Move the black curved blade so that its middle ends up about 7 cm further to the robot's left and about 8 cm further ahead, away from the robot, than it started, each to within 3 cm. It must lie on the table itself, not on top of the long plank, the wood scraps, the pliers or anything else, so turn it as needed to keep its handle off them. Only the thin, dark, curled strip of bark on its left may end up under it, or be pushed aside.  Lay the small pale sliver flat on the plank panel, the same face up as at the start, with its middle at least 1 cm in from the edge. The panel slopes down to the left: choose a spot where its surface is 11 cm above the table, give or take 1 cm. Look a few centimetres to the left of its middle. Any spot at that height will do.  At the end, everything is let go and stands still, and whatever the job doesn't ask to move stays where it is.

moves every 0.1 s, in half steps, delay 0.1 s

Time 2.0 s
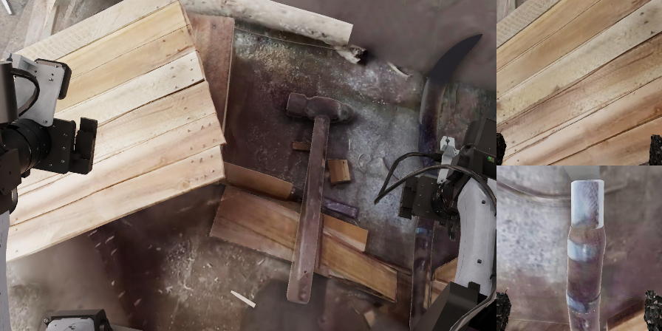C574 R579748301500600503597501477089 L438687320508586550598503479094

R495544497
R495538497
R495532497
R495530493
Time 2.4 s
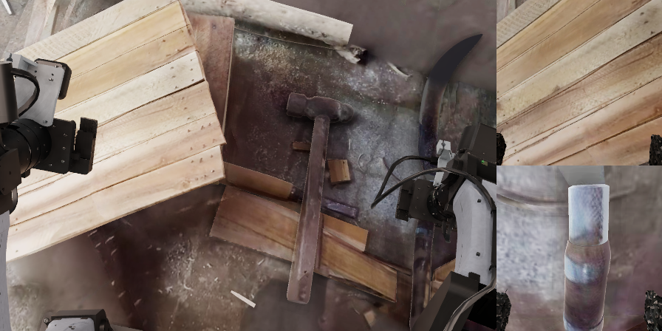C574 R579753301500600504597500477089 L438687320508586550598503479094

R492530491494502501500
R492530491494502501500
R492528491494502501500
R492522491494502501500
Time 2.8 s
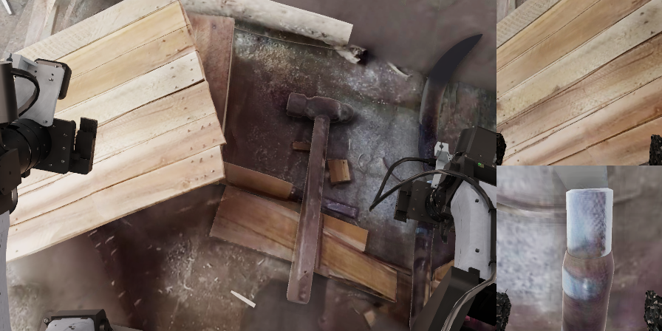C574 R580756301501600504597500477089 L438687320508586550598503479094

R492516491492502501500
R492512489492502501500
R492512489492502501500
R492510489494502501500
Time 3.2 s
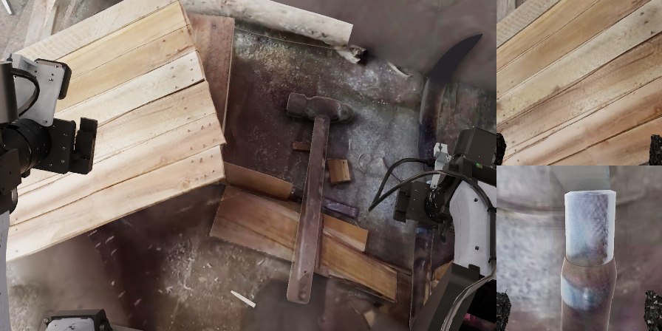C574 R580757301501600504597500477089 L438687320508586550598503479094

R492510489494502501500
R492510489492502501500
R492510487492502501500
R492510487492502501500
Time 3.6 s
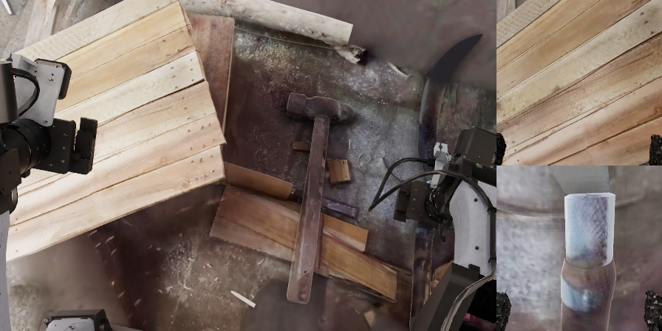C574 R580757301501600504597500476089 L438687320508586550598503479094

R492510487492502501500
R492510487492502501500
R492510487492502501500
R492508487492502501500
R494506489494502501500
R494504489
R496504489
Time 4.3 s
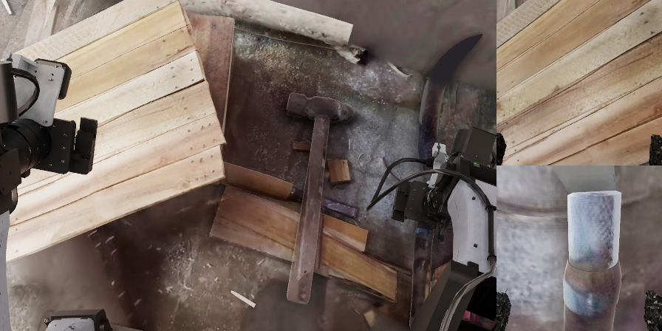C574 R579758301501600503597500476089 L438687320508586550598503479094

R496502491
R497502492
R497500492
R497500492
R497500492
R497500492
R497500492
R497500492
R497500492
R502502491496500501460
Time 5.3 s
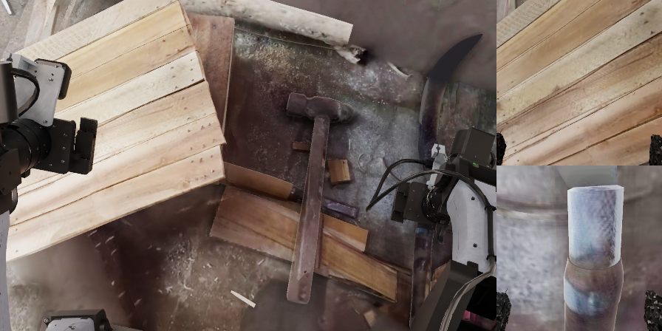C574 R579758301501600503597500475089 L438687320507586550598503479094

R508500490496500501460
R509500492498500500460
R507500495498498502460
R501500496499498504461
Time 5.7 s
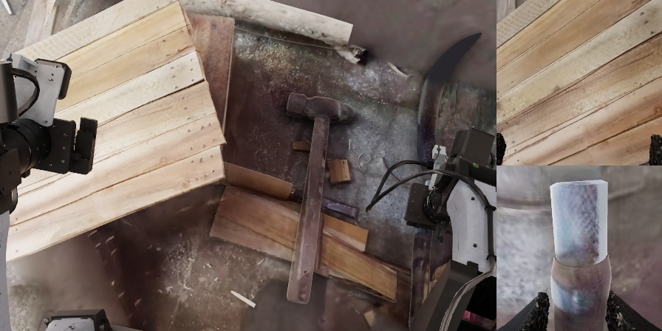C574 R580758300503600501597497475036 L438687320507586550598503479094

R498500498499498506467
R498500498499498506467
R498500498499498506467
R498486498499498506490
R498472498499498506490
R493444516501494506490
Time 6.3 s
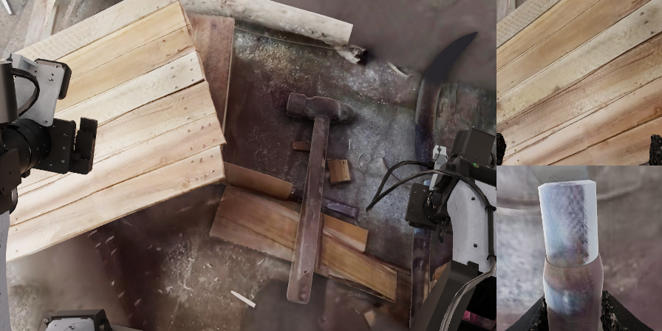C574 R580758300504600501597497475033 L438687320507586550598503479094

R490416532501488506490
R488418567507482503490
R481434587509476502490
R474462570505476503490
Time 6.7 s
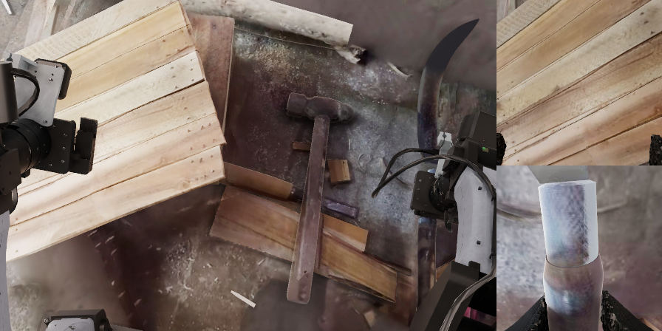C574 R580750305503600501598498478033 L438687320507586550598503479094

R473476562501476504490
R478478557501478504490
R483472562504478501490
R487470553508482501490
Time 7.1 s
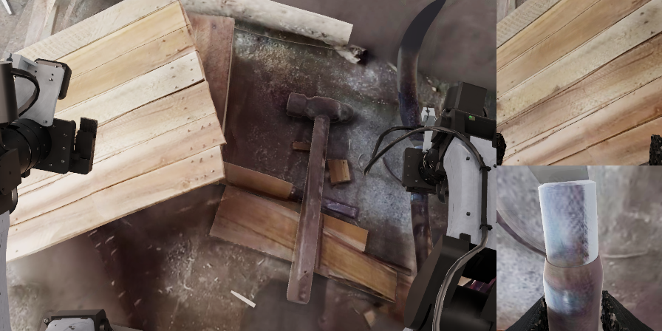C574 R577751315501600499599499488033 L438687320507586550598503479094

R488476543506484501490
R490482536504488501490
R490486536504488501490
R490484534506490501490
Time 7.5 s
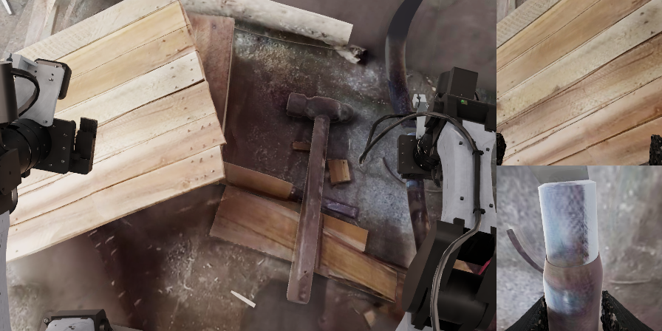C574 R575751321501600499600499494033 L438687320507586550598503479094

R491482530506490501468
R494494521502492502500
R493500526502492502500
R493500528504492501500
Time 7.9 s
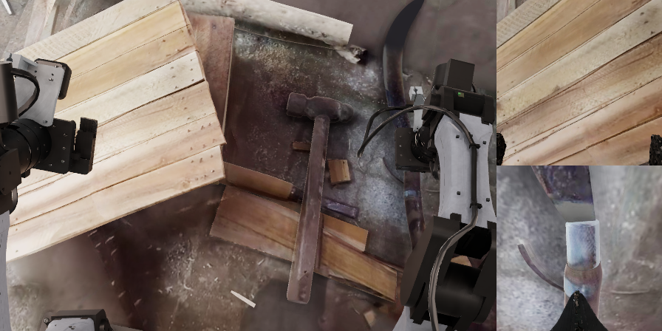C574 R574751324502600501600498496000 L438687320507586550598503479094

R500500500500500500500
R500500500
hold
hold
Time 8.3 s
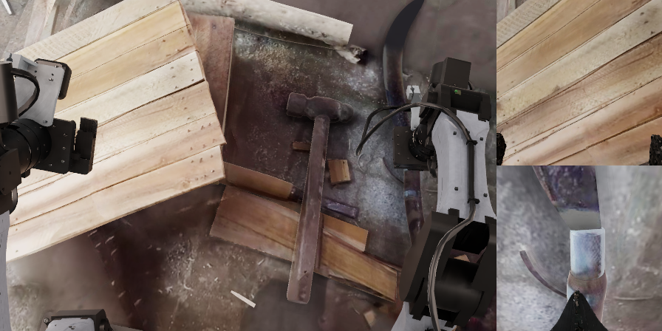C574 R574752324501600500600499497000 L438687320507586550598503479094

hold
R500494502502500502540
R500492502503500504540
R505490495502500502540
R508488488502500500527
R508490476502500500519
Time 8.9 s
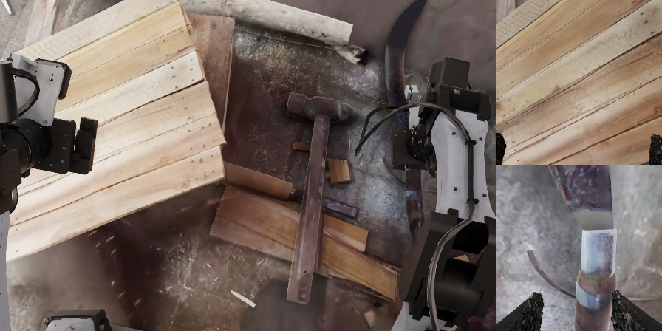C574 R573752324500600500600500497053 L438687320507586550598503479094

R510488468504500499506
R515490471508500499500
R520486486516498497500
R521488502519498494500
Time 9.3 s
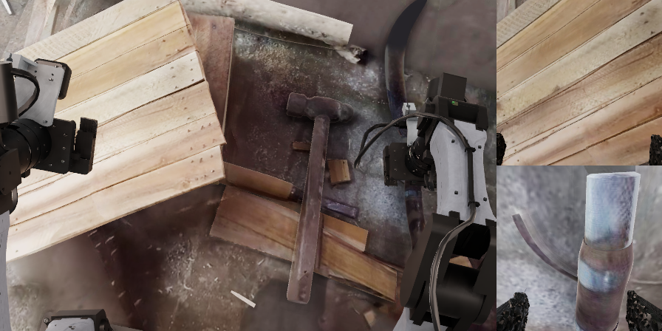C574 R572755316498600493600502496065 L438687320507586550598503479094

R519492513519498494500
R516492519519496494500
R516490521517496495500
R516488521518498497500
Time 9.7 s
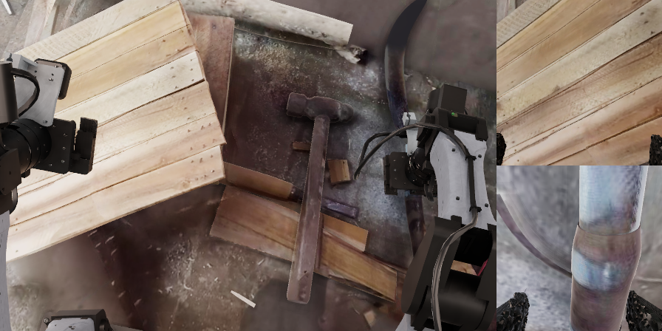C574 R573758314498600493600501496065 L438687320507586550598503479094

R516488523518498497500
R516494521518498497500
R516498521515498495500
R516496521516498497500
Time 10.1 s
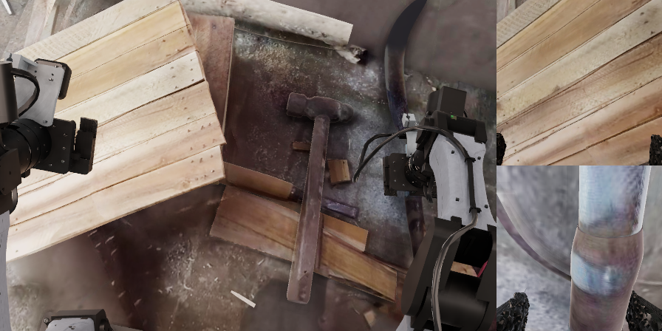C574 R573759314499600495600501496065 L438687320507586550598503479094

R516496521514498497500
R516496519514498497500
R516496519514498497500
R516496519514498497500
R516496519512498498500
R516496519512498498500
R516496519512498498500
R516496519512498498500
R516496519512498498500
R513496518512498498500
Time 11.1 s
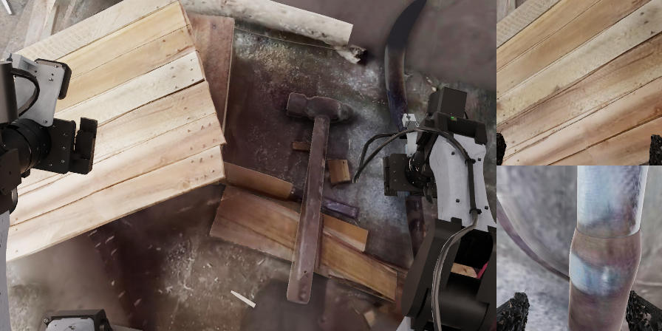C574 R573759314499600496600501496065 L438687320507586550598503479094

R511496518512498498500
R509496515510498498500
R509496515510498498500
R509496515510498498500
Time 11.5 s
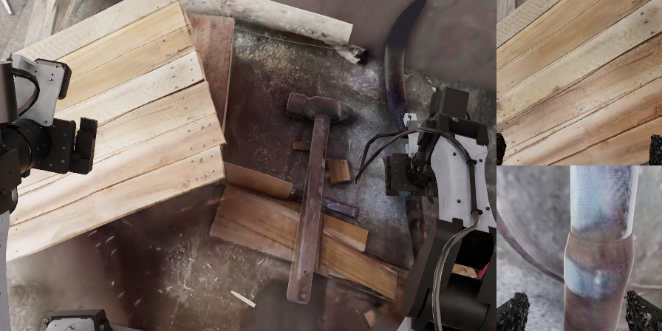C574 R574759315499600497600501497065 L438687320507586550598503479094

R506496511508500499500
R504496509506500499500
R504496509
R504494509
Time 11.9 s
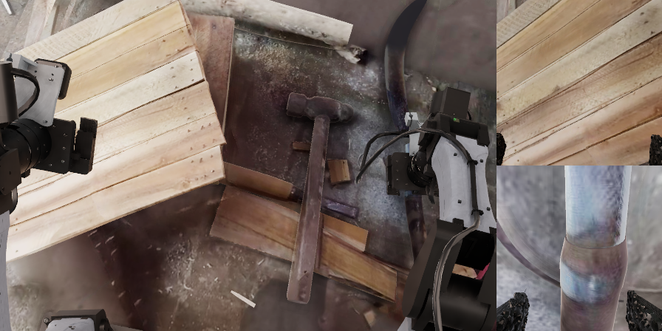C574 R574759315499600498600500497065 L438687320507586550598503479094

R510494508506500499460
R516492507506500499460
R510492508504498501460
R503492508504498501466
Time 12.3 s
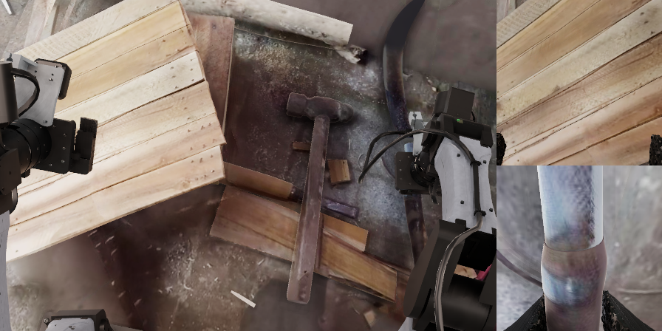C574 R576759315501600499600499496034 L438687320507586550598503479094

R503492508504498501466
R501492508504498501466
R501492508
R501492508
R503478508
R501464508
R497434517502494502490
R493402528500492502490
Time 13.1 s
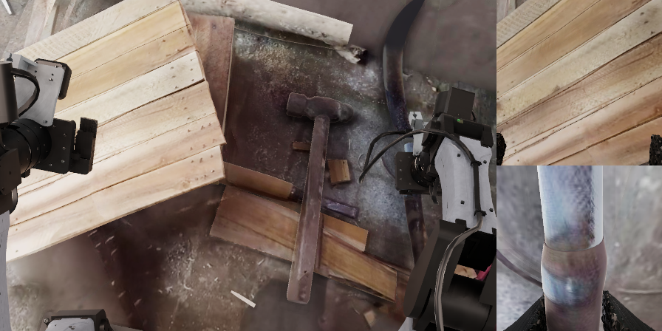C574 R576758315500600499600500496034 L438687320507586550598503479094

R490414534500494502490
R485450527
R478492504491496504490
R473510495485496505490
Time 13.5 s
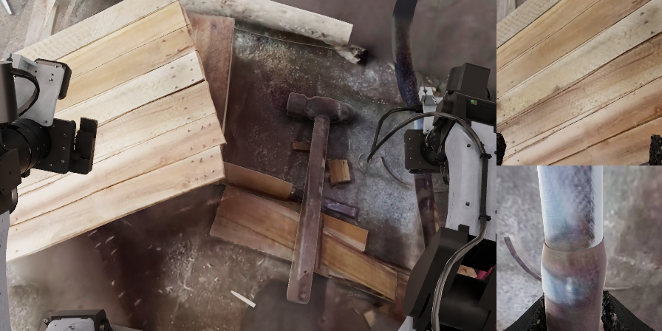C574 R578748323502600505600498498034 L438687320507586550598503479094

R472502503489496504490
R476490513496496503490
R479484520
R481482520
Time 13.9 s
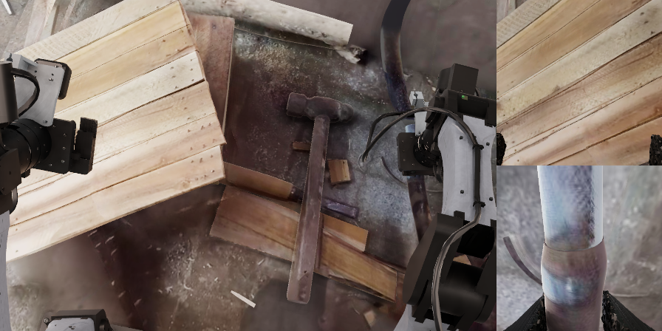C574 R576752322500600499600500499034 L438687320507586550598503479094

R483484517
R484484511
R483482507
R485480509
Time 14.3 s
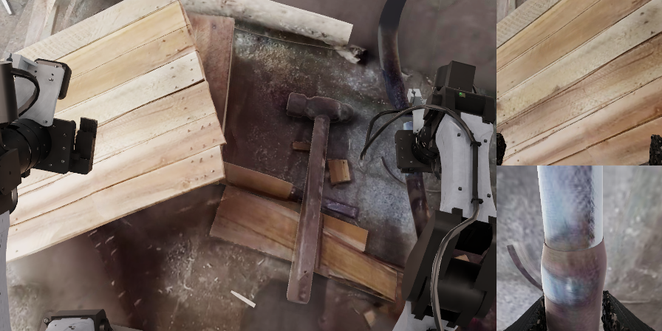C574 R575753323500600499600500500034 L438687320507586550598503479094

R485480509
R485480509
R485480509
R485480509
R487482504
R489490498
R495496493
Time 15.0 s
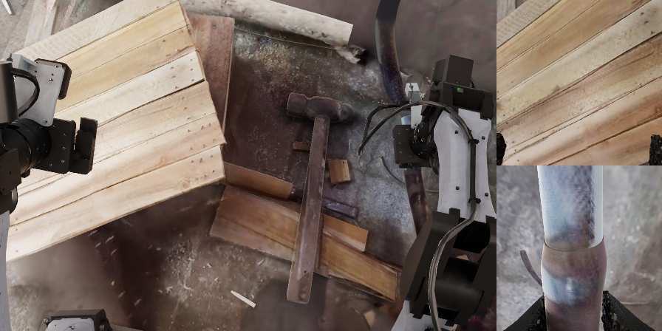C574 R574751325500600501600500501034 L438687320507586550598503479094

R497498492
R499496494
R499496496
R499498496
R499496496
R499496496
R499496496
R499496496
R499496496
R499498496
R500498498
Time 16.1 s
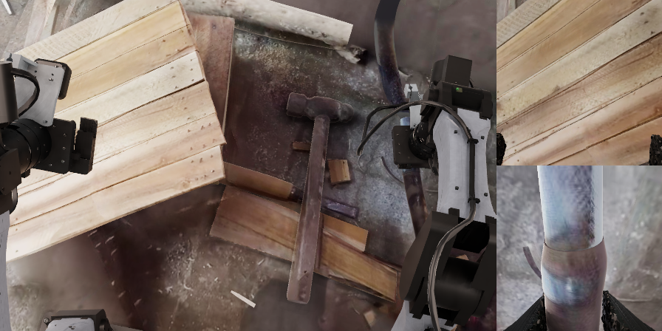C574 R573751325500600500600500501034 L438687320507586550598503479094

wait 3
R500512500
R500526500
R500534500498502500490
R500536500
R500540498
